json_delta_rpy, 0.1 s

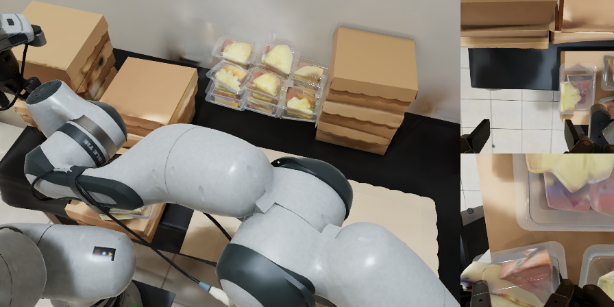R 223 370 115, -6 -20 -98, 100 2 -6, 63. L 290 588 302, -4 1 -100, 2 -100 -1, 89. Camera -98 -5 954, 53 16 -83, 29 -96 0

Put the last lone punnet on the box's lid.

{"right": {"position": {"x": -1.0, "y": -1.0, "z": 1.8}, "rotation": {"roll": 0.0, "pitch": 0.0, "yaw": 0.5}, "grip": 1.00}}
